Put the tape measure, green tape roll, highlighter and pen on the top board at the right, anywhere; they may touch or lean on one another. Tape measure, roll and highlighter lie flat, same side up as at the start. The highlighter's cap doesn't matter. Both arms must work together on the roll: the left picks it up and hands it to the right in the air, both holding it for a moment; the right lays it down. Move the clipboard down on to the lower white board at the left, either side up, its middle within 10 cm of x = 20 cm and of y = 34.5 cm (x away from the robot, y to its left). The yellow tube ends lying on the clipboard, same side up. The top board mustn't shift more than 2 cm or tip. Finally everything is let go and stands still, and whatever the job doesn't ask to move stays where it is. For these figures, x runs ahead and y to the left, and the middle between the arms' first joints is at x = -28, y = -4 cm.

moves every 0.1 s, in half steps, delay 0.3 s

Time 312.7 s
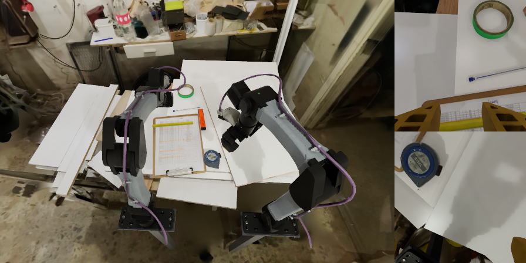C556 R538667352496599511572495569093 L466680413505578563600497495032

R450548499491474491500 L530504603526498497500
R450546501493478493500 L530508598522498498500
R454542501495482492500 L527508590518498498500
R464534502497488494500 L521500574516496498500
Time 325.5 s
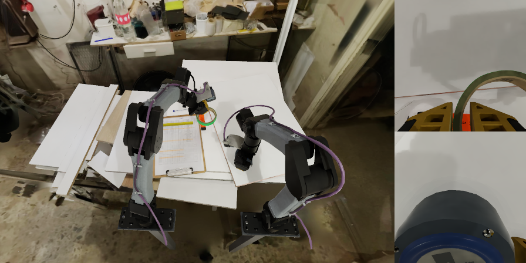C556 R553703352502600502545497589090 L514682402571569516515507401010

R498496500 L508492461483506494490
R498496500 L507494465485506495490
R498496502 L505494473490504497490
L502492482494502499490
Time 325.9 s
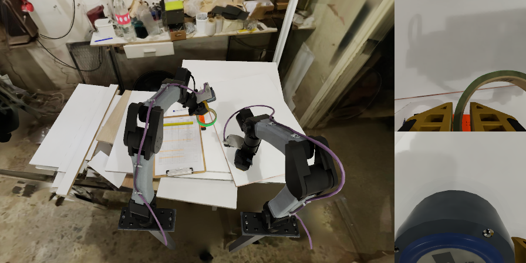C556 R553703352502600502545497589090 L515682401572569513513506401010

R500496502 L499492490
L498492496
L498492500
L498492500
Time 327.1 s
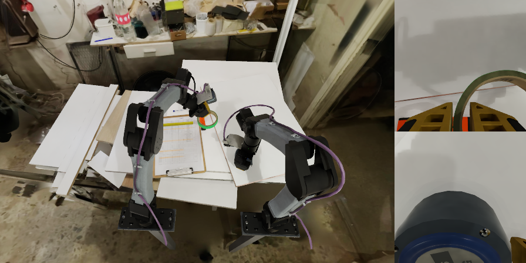C556 R553703352502600502545497589090 L516681397573568508510501401010

R500444498
R498418498501498506500
R499408492501496512500
R491424489500490522500
R483442492499486532500
R468458501500482540460
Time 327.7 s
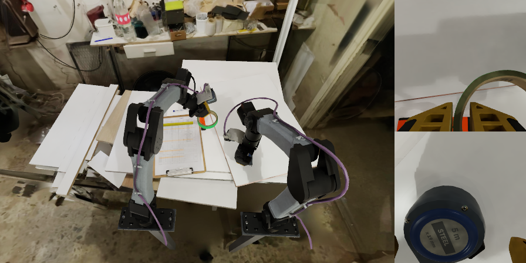C556 R552693355501600507545494589090 L516681397573568508510501401010

R453462513503478546460
R442460522507476550460
R435458529509476551473
R431462535509476553482
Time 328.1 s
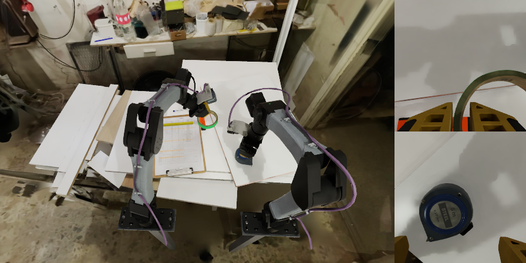C556 R551683356488599510542496591062 L516681397573568508510501401010

R428466539509476553495
R424472546511476553500
R422476548512478555500
R423474554514478555500
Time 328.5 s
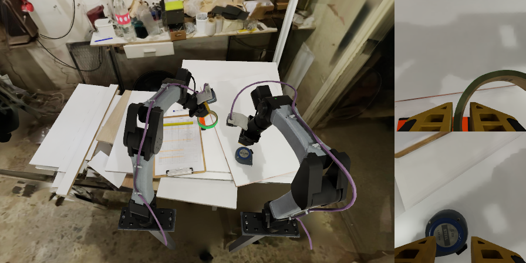C556 R544675360466593514533498594025 L516681397573568508510501401010

R429474555515480553500
R442478548515484545500
R450484541511488533500
R456486539508492523500
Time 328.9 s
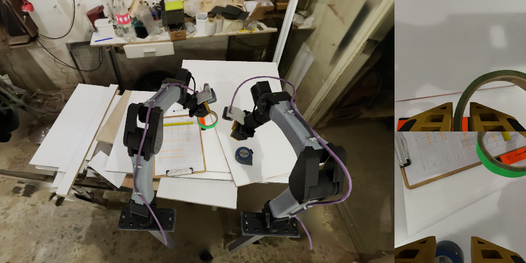C556 R534671364446583512524501597025 L516681397573568508510501401010

R458490538506494518500
R459494534504496516500
R460498526501496514500
R464500524499498514500
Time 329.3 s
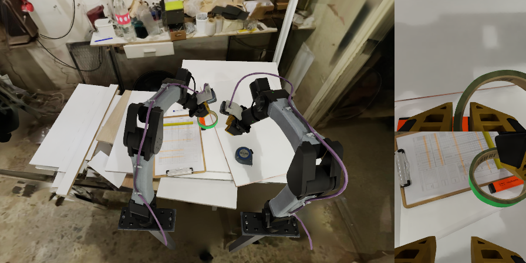C556 R530668369437576514520499598025 L516681397573568508511501401010

R466500525499498514500
R467500527499500514500
R468502525499500512500
R472502521499500512500
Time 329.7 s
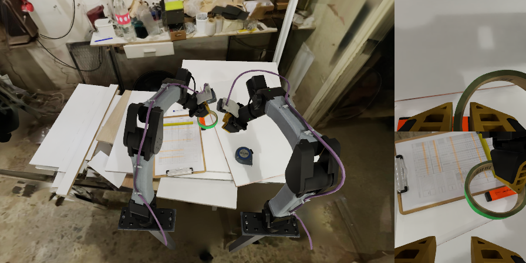C556 R527667370436575514518498598025 L516681397573568508511501401010

R476504520499498512500
R480506518499500510500
R482506518499500510500
R482506518499498510500
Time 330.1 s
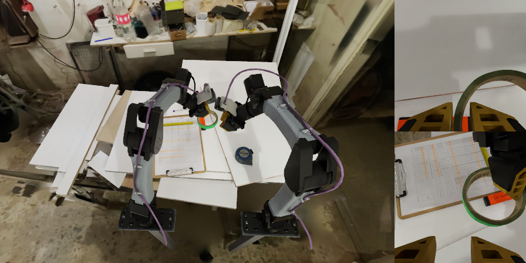C556 R525667371435575514518498598025 L516681397573568508511501401010

R481506516499498510500
R483504514499498510500
R489500509501500508500
R492498505
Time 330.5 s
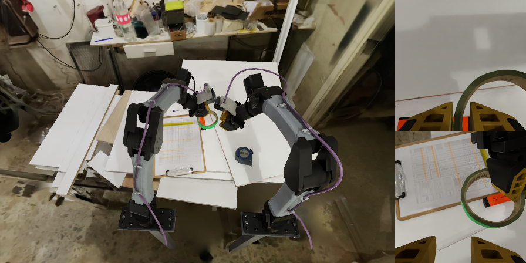C556 R524667372434574514518498598025 L516681397573568508511501401010

hold
R500504498
R502504496
R504506496
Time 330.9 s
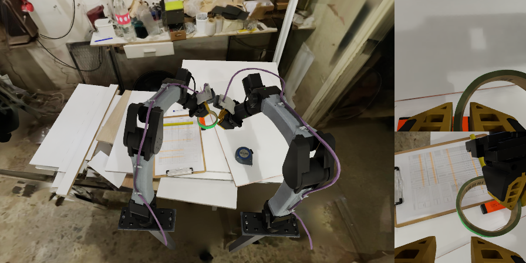C556 R522667374431571514518498598025 L516681397573568508511501401010

R504506496
R502506496
R502506496
R502506496
R502506496
R502504496
R502502498
R480516504
R461530510502500498500
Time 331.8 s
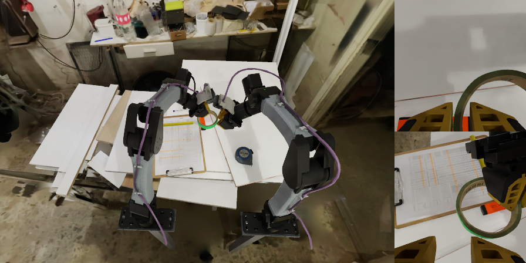C556 R522667374431571514518498598025 L516681397573568508511501401010

R449540515504500498500
R452544525508502497500
R473532529508506497500
R481528530510506497500
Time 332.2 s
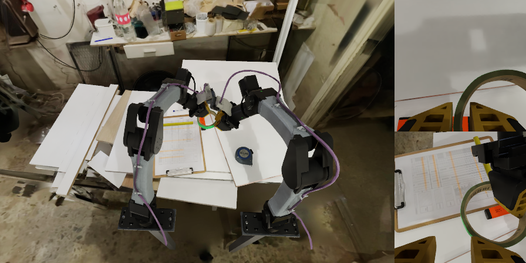C556 R518669373430571512516499599025 L516681397573568508511501401010

R485526530510506497500
R488524525508506495500
R490526521508506495500
R492524521506504495500
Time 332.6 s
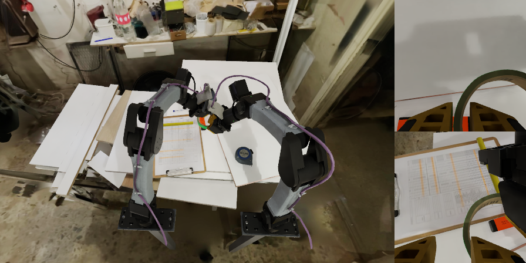C556 R512674374430570512516498599025 L516681397573568508511501401010

R496520519506504495500
R496518520506504495500
R496518519506504495500
R496518517506504497500
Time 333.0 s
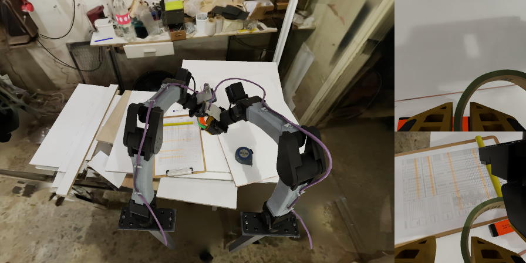C556 R510678375430571513516498599025 L516681397573568508511501401010

R495520515504504496500
R497518514504504496500
R497518514504504496500
R499520514504504496500
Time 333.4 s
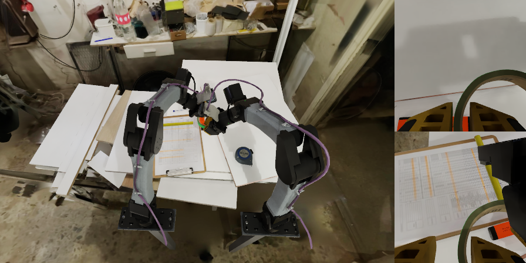C556 R509679376430570514517497599025 L516681397573568508511501401010

R499518512502504496500
R501516512502504496500
R503514510502504496500
R503512510502502496500
